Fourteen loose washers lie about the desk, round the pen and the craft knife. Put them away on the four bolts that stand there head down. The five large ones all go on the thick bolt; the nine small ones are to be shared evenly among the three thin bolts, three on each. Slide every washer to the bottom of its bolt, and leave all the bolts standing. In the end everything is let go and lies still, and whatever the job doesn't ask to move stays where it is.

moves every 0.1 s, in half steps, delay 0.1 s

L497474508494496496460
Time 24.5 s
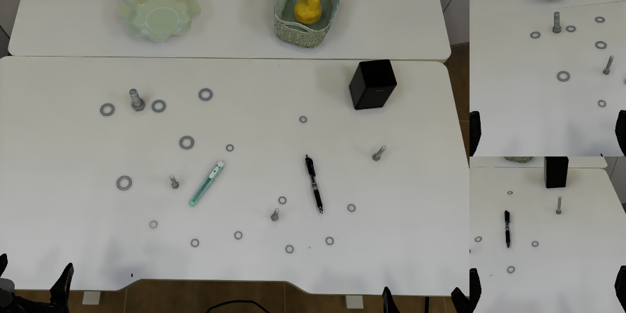C567 R568677267502553585600498499100 L417679281508551586599502489093

L495446518488494495460
L495420536483490491472
L494410549481488489490
L495410569479484488500
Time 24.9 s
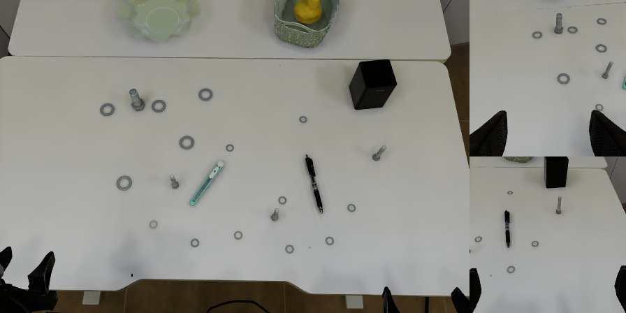C567 R568677267502553585600498499100 L416669286507557582600498493058

L496412585479482488500
L500428588481482489500
L504444584483484491500
L506458576485486493500
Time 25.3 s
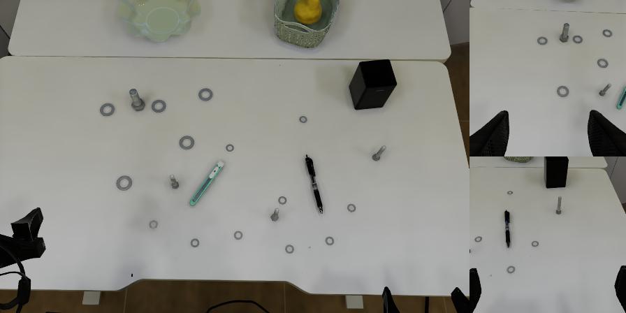C567 R568677267502553585600498499100 L416655300503567575599491504057

L506466576486486495500
L508470580486486495500
L509478572490488497500
L511486573490488497500
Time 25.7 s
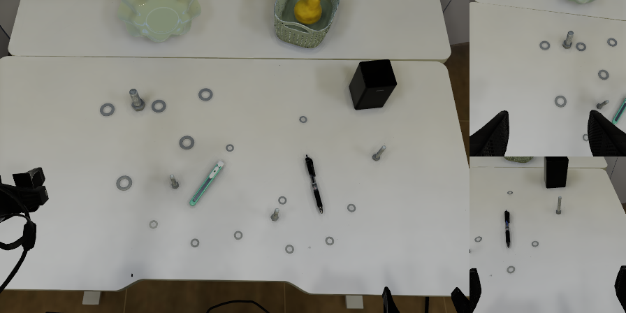C567 R568677267502553585600498499100 L418651313500572570599489512057

L514490579490488497500
L514492585490486497500
L513494561492490497500
L513500561492490499500
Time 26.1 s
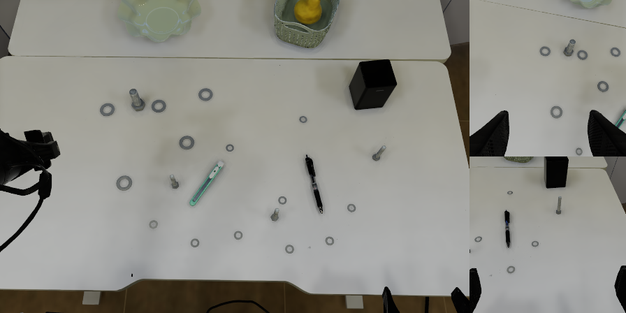C567 R568677267502553585600498499100 L420651325496576565598489519057

L517506569492488499500
L518506575492488499500
L522514579492486499500
L524518578492486499500
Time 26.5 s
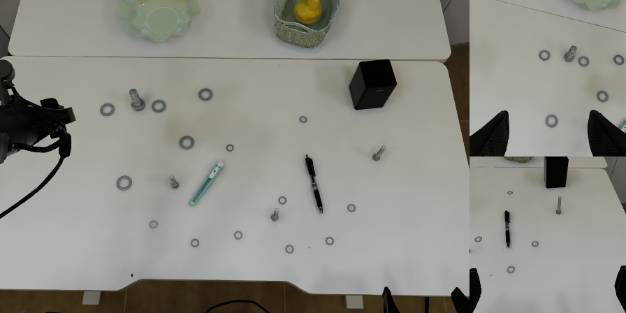C567 R568677267502553585600498499100 L422652335494579561596489525057

L524520576492488499500
L524526574492488499500
L526530574492486499500
L525532572494486500500
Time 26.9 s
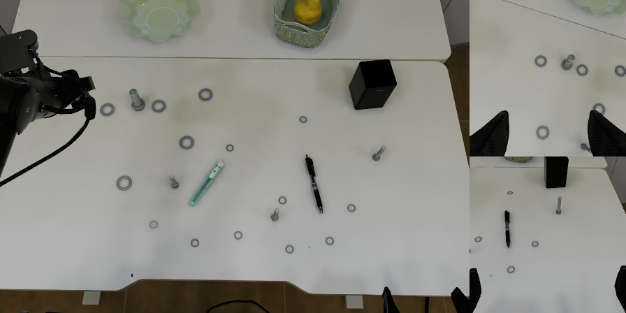C567 R568677267502553585600498499100 L426657348490582556594489532057

L525538570494486500500
L527542568494486500500
L522534555496490500500
L522538553496490502500
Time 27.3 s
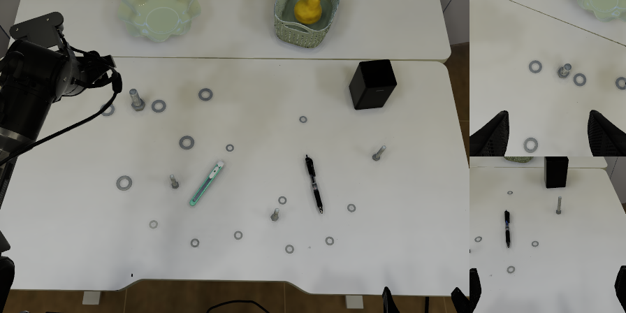C567 R568677267502553585600498499100 L430664359486584552592491539057

L524544554496488502500
L528550558496488502500
L523540544496490500500
L523544540498490502500
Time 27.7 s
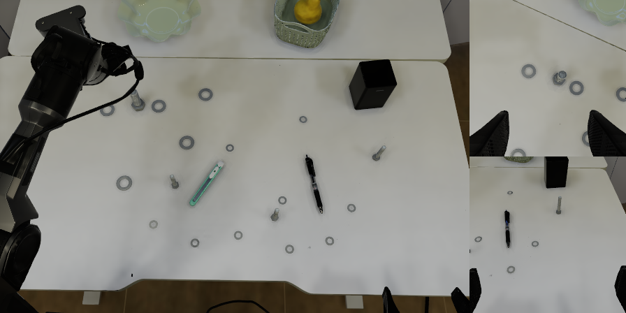C567 R568677267502553585600498499100 L434673368482586549589493545057

L523548544498488502500
L523550544498488502500
L527558544498490502500
L527562542498490502500
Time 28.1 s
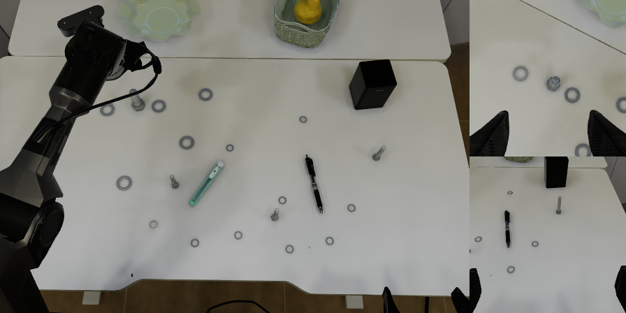C567 R568677267502553585600498499100 L438683375479586546587495550057

L527562542498488502500
L529566540500488502500
L527570538500488502500
L524562532500490502500
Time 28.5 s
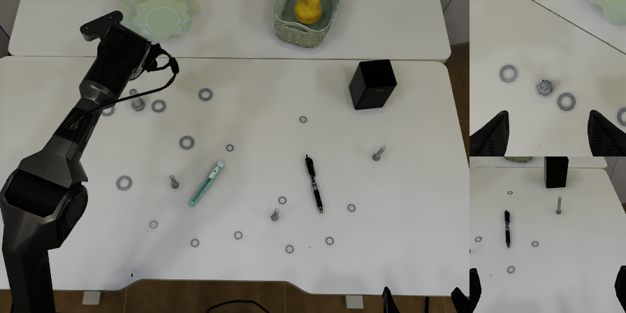C567 R568677267502553585600498499100 L442695381475587542583497555057

L524564530500492504500
L526566530502492504500
L526566528502492504500
L524572526502492502500
